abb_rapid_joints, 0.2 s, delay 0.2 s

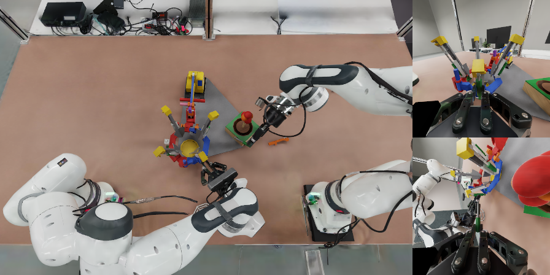R joints 27 -1 4 -147 63 107 -59, 203 -163 206, -61 62 -49, 37 -32 -87, 11. L joints 49 -58 -140 -94 19 92 -133, 138 30 120, 77 56 -30, 58 -82 -3, 14. Camera -83 20 1058, 34 0 -94, 0 -100 0
T_ROB_R: MoveAbsJ [26.6,-0.9,3.9,-146.7,62.9,107.4,-59.1], vmax, fine, tool0;
T_ROB_R: g_MoveTo 11.0;
T_ROB_L: MoveAbsJ [49.3,-58.4,-140.0,-94.1,18.7,92.4,-132.5], vmax, fine, tool0;
T_ROB_L: g_MoveTo 13.9;

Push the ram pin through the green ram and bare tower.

T_ROB_R: g_MoveTo 0.2;
T_ROB_L: MoveAbsJ [49.3,-60.6,-139.7,-92.1,19.3,90.7,-132.9], vmax, fine, tool0;
T_ROB_L: g_MoveTo 0.0;
